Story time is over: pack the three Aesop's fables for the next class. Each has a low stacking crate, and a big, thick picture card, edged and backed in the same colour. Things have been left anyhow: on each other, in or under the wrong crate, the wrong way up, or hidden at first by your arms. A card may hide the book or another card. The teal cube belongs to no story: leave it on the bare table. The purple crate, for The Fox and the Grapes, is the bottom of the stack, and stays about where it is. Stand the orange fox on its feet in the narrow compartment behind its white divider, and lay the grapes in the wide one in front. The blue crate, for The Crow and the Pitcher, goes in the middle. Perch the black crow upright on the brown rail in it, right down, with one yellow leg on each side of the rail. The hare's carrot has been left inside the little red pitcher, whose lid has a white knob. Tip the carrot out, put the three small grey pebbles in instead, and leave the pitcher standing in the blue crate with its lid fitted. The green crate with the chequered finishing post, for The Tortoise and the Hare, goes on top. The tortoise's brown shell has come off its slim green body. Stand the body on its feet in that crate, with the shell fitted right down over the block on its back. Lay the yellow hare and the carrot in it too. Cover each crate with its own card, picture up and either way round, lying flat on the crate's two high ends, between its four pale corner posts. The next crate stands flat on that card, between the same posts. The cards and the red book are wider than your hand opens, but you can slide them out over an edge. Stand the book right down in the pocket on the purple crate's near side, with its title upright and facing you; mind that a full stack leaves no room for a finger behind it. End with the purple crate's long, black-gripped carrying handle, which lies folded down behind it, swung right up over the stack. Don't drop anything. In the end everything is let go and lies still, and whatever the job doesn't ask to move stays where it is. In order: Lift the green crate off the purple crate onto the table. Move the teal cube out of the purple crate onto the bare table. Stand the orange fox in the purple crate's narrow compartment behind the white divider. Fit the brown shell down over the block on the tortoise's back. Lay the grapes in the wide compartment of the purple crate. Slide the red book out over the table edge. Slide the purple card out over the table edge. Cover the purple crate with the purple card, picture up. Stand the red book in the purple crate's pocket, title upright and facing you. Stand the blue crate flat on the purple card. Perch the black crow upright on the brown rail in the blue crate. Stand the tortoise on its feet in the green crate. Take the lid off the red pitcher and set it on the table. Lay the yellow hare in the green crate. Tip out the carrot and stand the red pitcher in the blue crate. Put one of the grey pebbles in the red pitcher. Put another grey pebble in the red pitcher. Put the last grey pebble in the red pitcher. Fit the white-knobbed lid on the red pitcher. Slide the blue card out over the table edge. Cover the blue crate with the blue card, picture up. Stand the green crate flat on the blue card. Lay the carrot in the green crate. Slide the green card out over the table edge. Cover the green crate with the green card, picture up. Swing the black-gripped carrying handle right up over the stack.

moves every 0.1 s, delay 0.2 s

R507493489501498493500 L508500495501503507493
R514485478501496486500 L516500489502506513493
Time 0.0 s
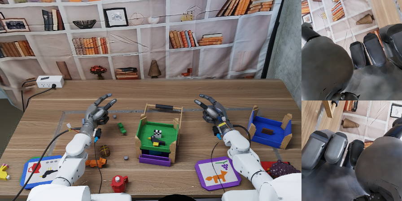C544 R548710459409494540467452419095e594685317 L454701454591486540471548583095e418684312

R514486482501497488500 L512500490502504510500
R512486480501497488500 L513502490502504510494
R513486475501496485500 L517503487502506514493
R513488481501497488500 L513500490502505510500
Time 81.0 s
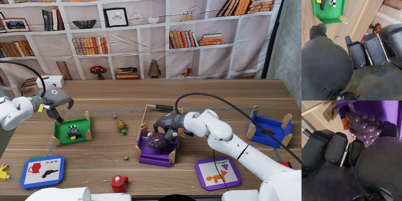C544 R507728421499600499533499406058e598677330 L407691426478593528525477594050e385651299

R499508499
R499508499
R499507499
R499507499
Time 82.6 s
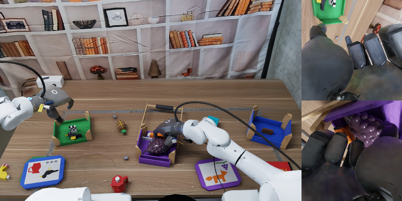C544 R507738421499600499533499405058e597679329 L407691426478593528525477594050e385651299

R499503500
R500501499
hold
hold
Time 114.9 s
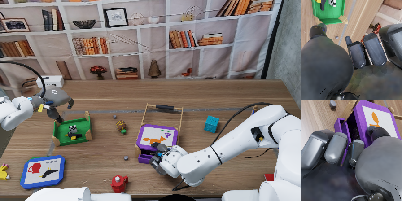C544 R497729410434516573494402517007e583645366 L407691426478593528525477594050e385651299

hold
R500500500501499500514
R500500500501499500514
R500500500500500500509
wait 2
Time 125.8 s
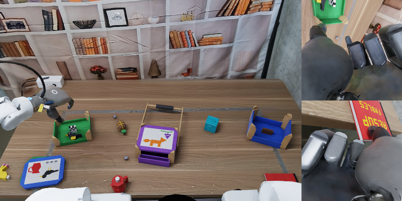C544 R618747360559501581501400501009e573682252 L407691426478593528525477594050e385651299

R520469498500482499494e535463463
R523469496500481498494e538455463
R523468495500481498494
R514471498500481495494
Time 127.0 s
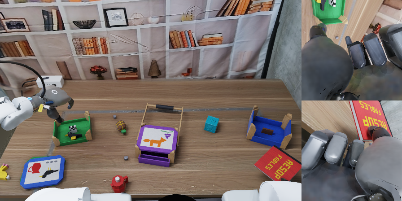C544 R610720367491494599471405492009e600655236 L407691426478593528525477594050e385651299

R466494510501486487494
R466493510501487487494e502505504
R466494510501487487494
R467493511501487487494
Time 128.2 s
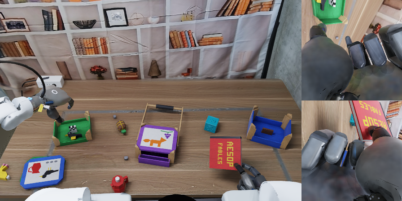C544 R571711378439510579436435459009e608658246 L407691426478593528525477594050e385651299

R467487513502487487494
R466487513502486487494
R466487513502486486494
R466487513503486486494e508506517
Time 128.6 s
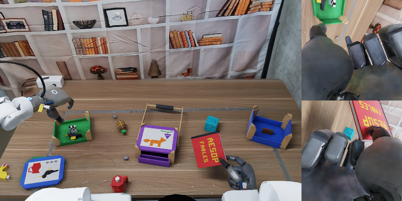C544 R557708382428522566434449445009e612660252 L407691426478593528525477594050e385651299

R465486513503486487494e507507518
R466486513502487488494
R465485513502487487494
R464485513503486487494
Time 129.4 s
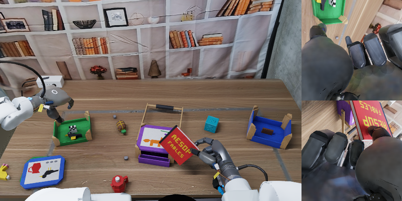C544 R529701391422552536447478418009e620664276 L407691426478593528525477594050e385651299

R465485514503486487494
R466485513503486487494
R468487512503486487494
R479490508503491493494
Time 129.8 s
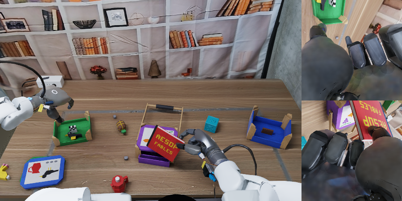C544 R517698395428565524459488410009e621667290 L407691426478593528525477594050e385651299

R483496507503491493494
R483504506501490490494
R487502506501492492494
R493503504502495495494
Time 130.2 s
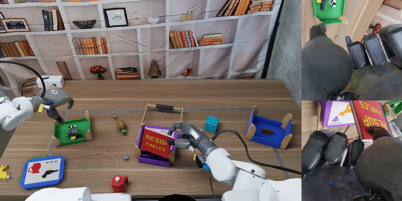C544 R510698397434573516471495404009e620667302 L407691426478593528525477594050e385651299

R497509501501496496494
R499511500500496496494
R499508500500497497494
R499507501501497497494
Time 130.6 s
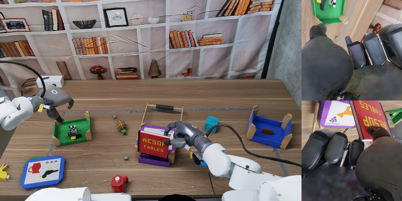C544 R508701398438577513477498403009e620666308 L407691426478593528525477594050e385651299

R499507500500497498494
R500507500500497498494
R499506500501498498494
R499504500
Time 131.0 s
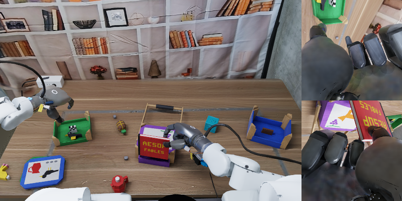C544 R508703398440579511481499402009e621665309 L407691426478593528525477594050e385651299

hold
hold
hold
hold
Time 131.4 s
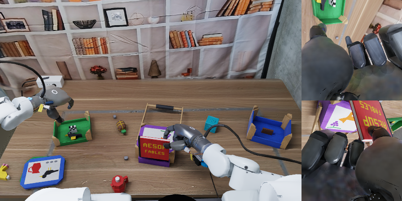C544 R508704398441580511482500402009e621665310 L407691426478593528525477594050e385651299

R498499500500501499494
R498500499501502499494
R497500498
R499503499
R501505502
R502506504
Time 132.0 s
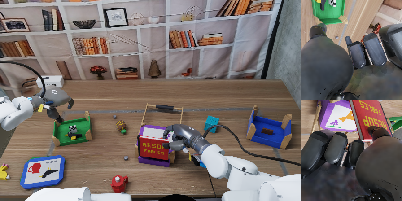C544 R507705398442580512481501402009e620666310 L407691426478593528525477594050e385651299

R502505503
R502505504
R501505505
R502504505
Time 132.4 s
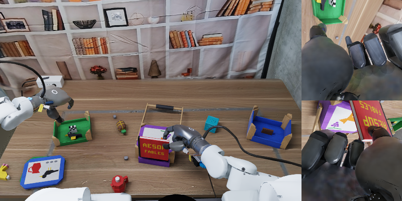C544 R507707399442580512481501402009e619666310 L407691426478593528525477594050e385651299

R501503505
R501504505
R501504504
R501506502
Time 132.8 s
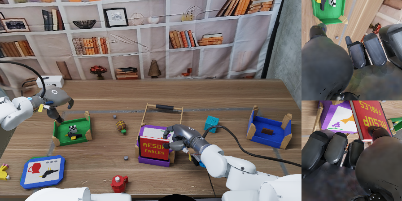C544 R508708401442580512480501402009e619667310 L407691426478593528525477594050e385651299

R501507501
R501506500
R501507500
R500508500
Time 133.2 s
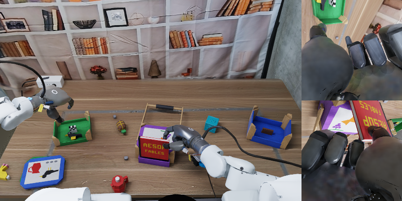C544 R508710401442580512480501402009e619667310 L407691426478593528525477594050e385651299

R501507499
R501507499
R501508500
R501507500
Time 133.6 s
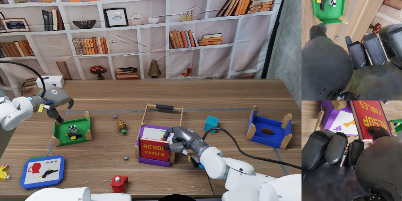C544 R508712401442580513481501402009e618668310 L407691426478593528525477594050e385651299

R500507499
R500507499
R501507499
R501507500
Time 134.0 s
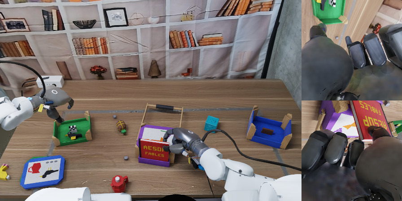C544 R508714401442580513480501402009e618668310 L407691426478593528525477594050e385651299

R500508500
R500507499
R500507499
R500508499
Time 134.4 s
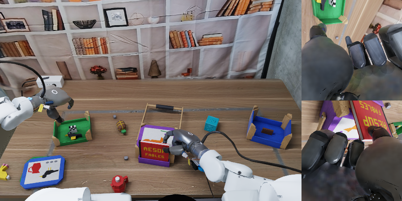C544 R508717401442580513480501402009e618669309 L407691426478593528525477594050e385651299

R501507499
R501506499
R500505500
R500505500
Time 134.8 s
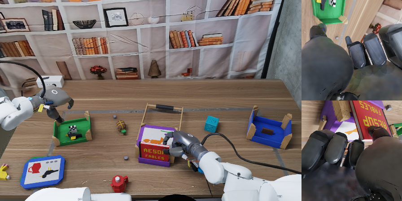C544 R508719401442580513480501402009e617669309 L407691426478593528525477594050e385651299

R501505500
R501503499
R501502499
hold
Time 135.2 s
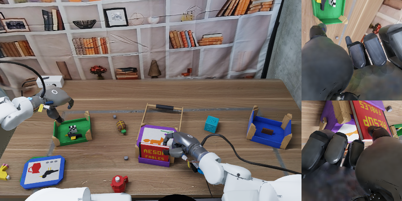C544 R508720401442580512480501402009e617670309 L407691426478593528525477594050e385651299

hold
R500501500500500500514
R500501500500500500514
R500501500500500500509
hold
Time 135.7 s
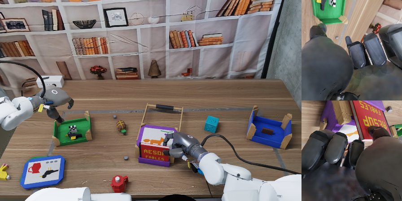C544 R508720401442580513480501402018e617670309 L407691426478593528525477594050e385651299

hold
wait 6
R500492500
R500484500
R506468503499501497500
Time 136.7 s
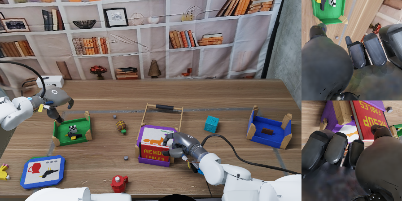C544 R508720401442580512480501402019e617669309 L407691426478593528525477594050e385651299

R513457505499502495500
R522463511501501495500
R530481512500501496500
R537494513499502495500
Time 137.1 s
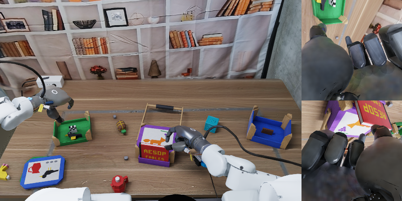C544 R512708402446583512479500402019e620665311 L407691426478593528525477594050e385651299

R525496508500501496500
R525498509500501497500
R530501509498501497500
R539502513499502495500
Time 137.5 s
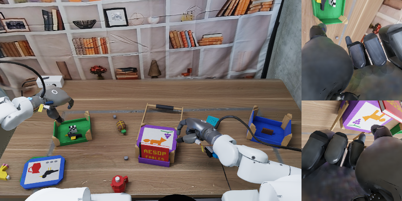C544 R523706406450586511478500403019e626656310 L407691426478593528525477594051e385651299

R526500509500501496500
R526501508499501496505e504492491
R530501509499501497505e505490489
R538502513499502496500
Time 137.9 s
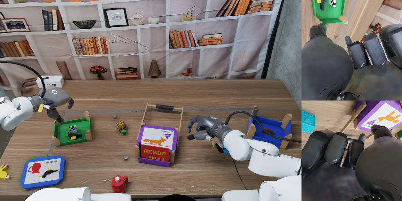C544 R536707411455589510476499403022e630648309 L407691426478593528525477594051e385651299

R527502508499501497500
R526500508499501496500e502496492
R531501509499501496500e501499489
R538502512499502496500
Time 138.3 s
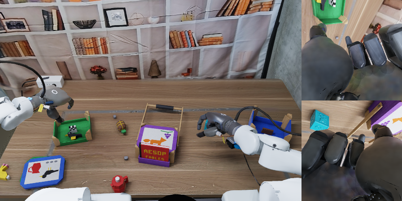C544 R547708414460591509475499403023e631644306 L407691426478593528525477594051e385651299

R526502508499502497500
R526501508499501497500e500503493
R530501508499501497500e499507490
R538502512499503496500
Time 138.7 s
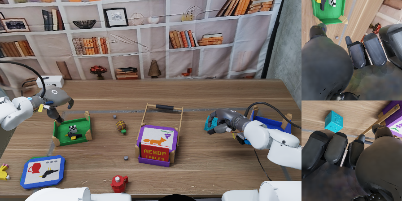C544 R557709417463593508475499403023e632643304 L407691426478593528525477594051e385651299

R525501508499502497500
R525500508499501497506e498509495
R530501509499500497506e496513493
R538501513499502497500
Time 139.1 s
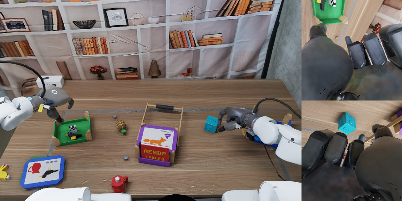C544 R568709421468595508473499404025e632644301 L407691426478593528525477594051e385651299

R526499509499502497500
R526499509499502497500e497510499
R530499511499501496500e496514499
R537499514500502497500
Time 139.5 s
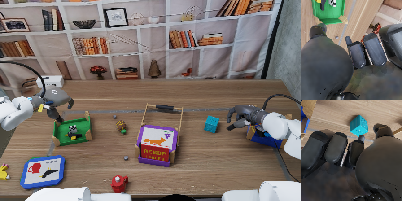C544 R581711425473596506471498404028e631647300 L407691426478593528525477594051e385651299

R525496511
R526499509499502497500
R530500510499501496500e497506506
R537499513499501495500e496509507
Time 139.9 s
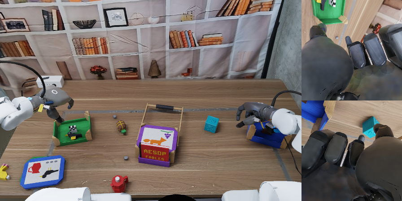C544 R591711428476597506469498405028e630649301 L407691426478593528525477594051e385651299

R524498510
R524497511500502498500
R529500510499501497500
R538501511499502496500
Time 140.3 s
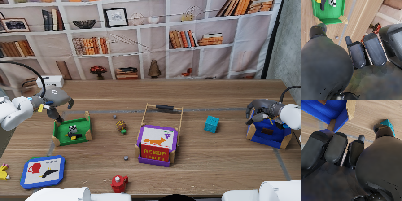C544 R601712433481598505468498405028e629650304 L407691426478593528525477594051e385651299

R526498509500501497500e497506508
R525499509499501497505e496508509
R528500511499501497505
R537499514499502496500
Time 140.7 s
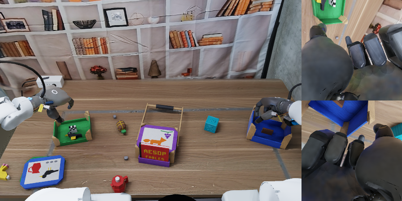C544 R613713436486599503467498405030e629650307 L407691426478593528525477594051e385651299

R525498510499501497500
R524503509499502497500
R527510510499502496500e495506515
R530514510499502495500e493507517
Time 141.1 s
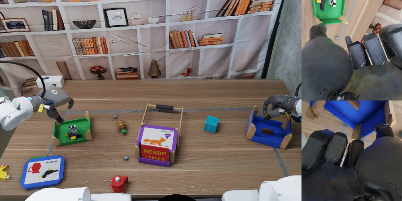C544 R626715440492600502465499406032e627652313 L407691426478593528525477594051e385651299

R519508508
R509509505500501498500
R503514503
R500517501499501498500
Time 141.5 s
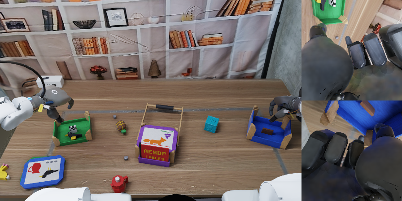C544 R633719443496600501464499407032e625653317 L407691426478593528525477594051e385651299

R501514501
R501509503
R501507502500500499500
R501506502
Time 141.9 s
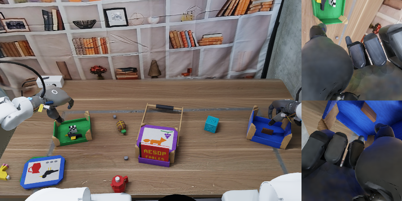C544 R633726443498600500463499407032e624655318 L407691426478593528525477594051e385651299

R501505502
R501505501500501499500
R501506501
R499503502
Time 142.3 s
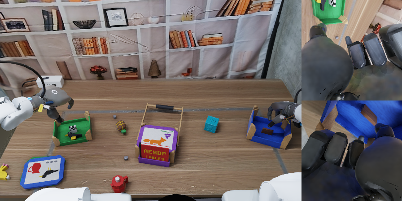C544 R634729443499600499462499407032e623656319 L407691426478593528525477594051e385651299

hold
R500498502
R500498501
R500498501
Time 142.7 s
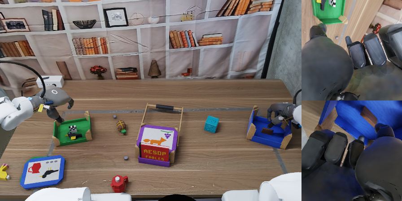C544 R633730443500600499462499407032e623657319 L407691426478593528525477594051e385651299

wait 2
R500502501
R500505501
R500508500
R500509499
R500509500
R500507500
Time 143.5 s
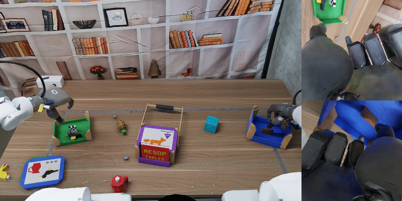C544 R633732443500600500462500407032e622657320 L407691426478593528525477594051e385651299

R499507500
R499507500
R499509499
R500509499
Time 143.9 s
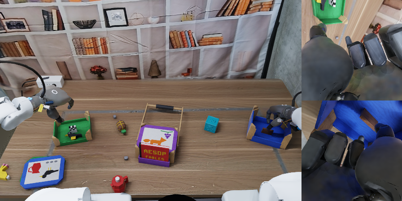C544 R633734443500600500462500407032e622658320 L407691426478593528525477594051e385651299

R500509499
R500507500
R500507500
R500508500
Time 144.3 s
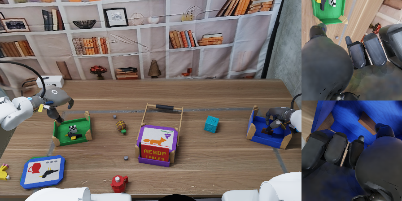C544 R633738443500600500462499407032e621659321 L407691426478593528525477594051e385651299

R499509500
R499509499
R500508499
R500507499
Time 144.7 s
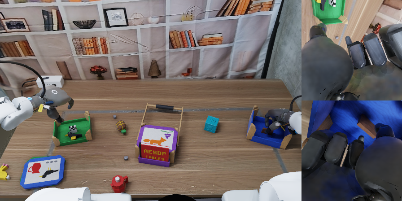C544 R633740443500600500462500407032e620660322 L407691426478593528525477594051e385651299

R500504500499500500467
R499502500500500500467
R500500500500500500495
hold
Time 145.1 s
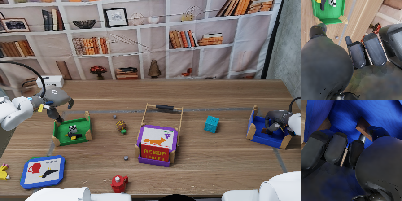C544 R633742443500600499462499408007e619661322 L407691426478593528525477594051e385651299

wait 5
R500485500
R500469500
R495453502501499499496
R489446502502498499496
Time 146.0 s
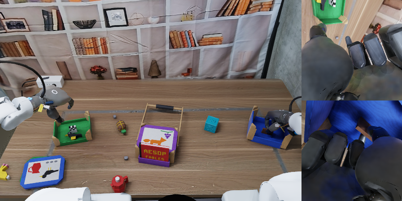C544 R633735442500600497462498407007e622658320 L407691426478593528525477594051e385651299

R476461501502497500496
R469478499
R463489496500498500496
R462491496
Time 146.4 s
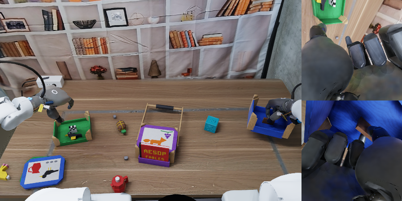C544 R625723442500600499464499407007e625655316 L407691426478593528525477594051e385651299

R463491497501498500496
R462493497
R476496498
R475496499501498500496
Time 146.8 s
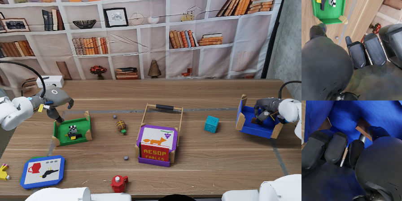C544 R609720440500600498466498406007e625656314 L407691426478593528525477594051e385651299

R471496498
R461495497
R474497498
R475496499501498500496
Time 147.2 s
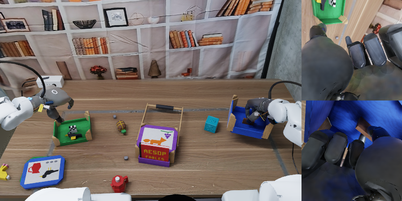C544 R600719438500600498467499406007e624658313 L407691426478593528525477594051e385651299

R471495499
R460494498501498501496
R473495499
R475494500
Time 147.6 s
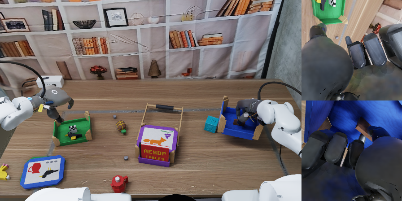C544 R588719436500600498469498405007e622661314 L407691426478593528525477594051e385651299

R471493500501499500496
R459493498501497500496e494505510
R474495500
R475494500
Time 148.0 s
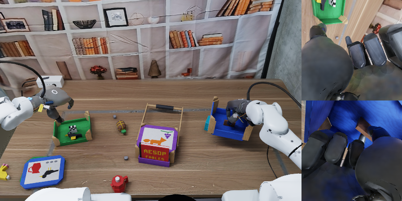C544 R576717434500600498471498404007e620664316 L407691426478593528525477594051e385651299

R470494500501499500496
R459493498
R474495499
R475494500
